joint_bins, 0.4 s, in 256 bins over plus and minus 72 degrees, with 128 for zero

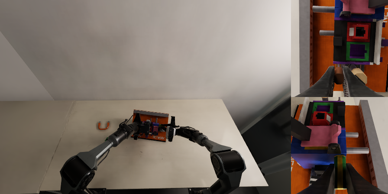R joints 10 101 -47 -75 -40 -3, 387 -107 142, 53 71 -47, 74 -11 67, 16. L joints -35 98 -67 5 21 63, 381 41 173, 59 -34 -73, -75 9 -65, 12. Camera -52 34 926, 67 -2 -74, -1 -100 2

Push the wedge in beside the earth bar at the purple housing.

128 128 128 128 128 128 0 129 131 128 127 126 129 0
